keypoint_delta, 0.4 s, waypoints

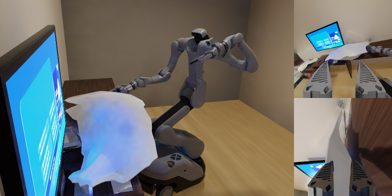R -300 686 1846, -66 17 -73, 12 98 13, 74. L 337 379 1752, -82 36 -45, -37 28 89, 119. Base. Camera 792, 0 34 94, 100 0 0

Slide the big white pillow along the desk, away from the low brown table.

R500497500503533504495464494 L500500500
